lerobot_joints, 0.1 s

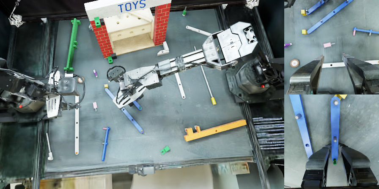R joints 4 38 -17 0 67 60, -48 37 17, 0 0 -100, 58 -81 0, 13. L joints -28 -39 57 19 45 -39, -61 240 131, 0 -50 -86, -100 0 0, 35. Camera -290 14 818, 32 -2 -95, -8 -100 -1
{"right_j1.pos": 4.2, "right_j2.pos": 38.2, "right_j3.pos": -16.5, "right_j4.pos": 0.4, "right_j5.pos": 67.5, "right_j6.pos": 59.6, "right_grip.pos": 22, "left_j1.pos": -27.7, "left_j2.pos": -38.8, "left_j3.pos": 57.3, "left_j4.pos": 19.3, "left_j5.pos": 45.5, "left_j6.pos": -38.7, "left_grip.pos": 57}

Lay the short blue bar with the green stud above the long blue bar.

{"right_j1.pos": 4.2, "right_j2.pos": 38.2, "right_j3.pos": -15.8, "right_j4.pos": 0.4, "right_j5.pos": 66.7, "right_j6.pos": 59.5, "right_grip.pos": 11, "left_j1.pos": -27.7, "left_j2.pos": -38.8, "left_j3.pos": 57.3, "left_j4.pos": 19.3, "left_j5.pos": 45.5, "left_j6.pos": -38.7, "left_grip.pos": 59}
